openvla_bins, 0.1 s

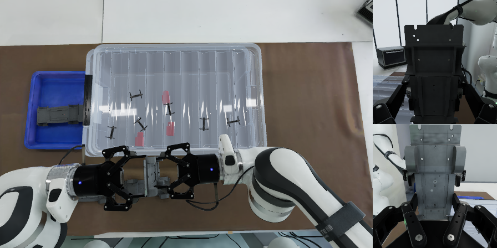R -84 126 518, -100 8 -1, -8 -99 14, 68. L -92 123 487, 100 -9 1, 9 99 -15, 87. Camera 858, 0 -14 -99

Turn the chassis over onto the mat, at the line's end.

128 128 128 128 128 128 81 128 127 128 128 128 128 255
